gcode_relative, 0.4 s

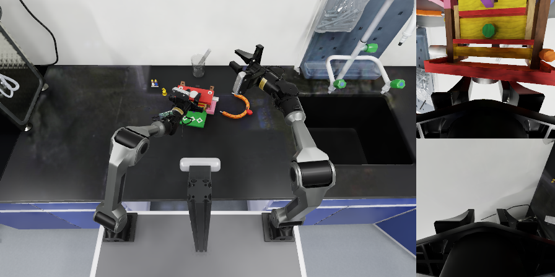R 464 -125 427, 76 64 -3, -22 22 -95, 36. L 545 30 146, 88 -44 -17, 44 90 -2, 40. Camera -199 -12 1038, 50 -2 -87, -1 -100 2

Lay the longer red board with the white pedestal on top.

T1 G91 G1 X0.0 Y0.0 Z0.0 A0.0 B0.0 C0.0 S36.7
T2 G91 G1 X22.0 Y-4.9 Z1.4 A0.0 B0.0 C0.0 S0.0
